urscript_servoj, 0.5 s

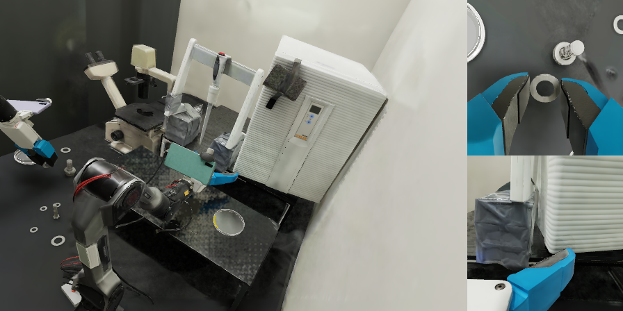R joints -1 88 -30 0 -55 137, 517 -300 213, 100 -5 -6, -5 -100 1, 157. L joints -15 58 -49 9 58 96, 261 221 80, 42 -6 -90, 29 -94 20, 31. Camera -242 -525 782, 82 19 -54, 38 -88 27
servoj([-0.0210, 1.5288, -0.5215, -0.0062, -0.9598, 2.3929]) # right
rq_move(0) # right
servoj([-0.2608, 1.0140, -0.8629, 0.1619, 1.0206, 1.6748]) # left
rq_move(205) # left

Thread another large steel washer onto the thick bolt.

servoj([-0.3391, 0.9934, -0.8593, 0.2297, 0.9860, 1.5690]) # left
rq_move(223) # left
